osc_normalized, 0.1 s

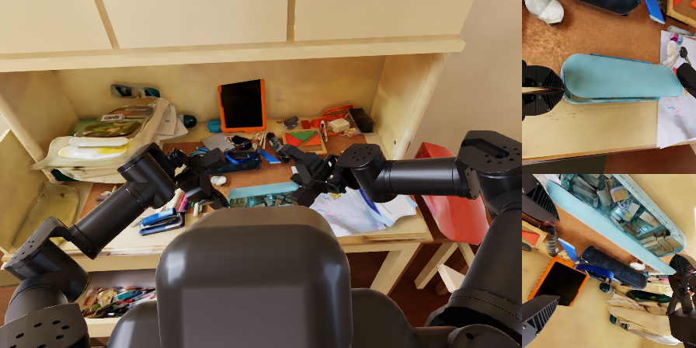R 617 -85 105, 67 58 -46, 20 45 87, 94. L 526 100 29, 5 -51 -86, -100 -9 0, 0. Camera -65 -8 803, 68 -1 -74, -4 -100 -3

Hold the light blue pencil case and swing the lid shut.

[-0.017, 0.008, -0.021, 0.000, 0.000, 0.000, -1.00, -0.016, 0.081, 0.069, 0.002, 0.007, 0.072, 1.00]
